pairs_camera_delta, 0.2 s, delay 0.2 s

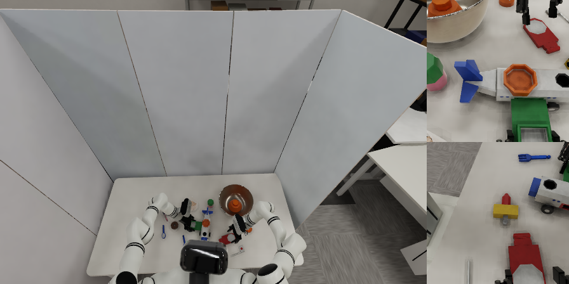R 107 545 1192, -47 68 55, -30 -72 63, 59. L -124 505 1243, 51 63 59, -11 73 -68, 50. Camera 1295, 1 -66 -75

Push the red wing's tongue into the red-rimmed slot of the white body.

R: position x=-16 y=+20 z=+14 rotation rx=-0.1 ry=-0.2 rz=+0.1 grip=+1 | L: position x=-1 y=-1 z=+1 rotation rx=+0.1 ry=-0.1 rz=+0.0 grip=-17
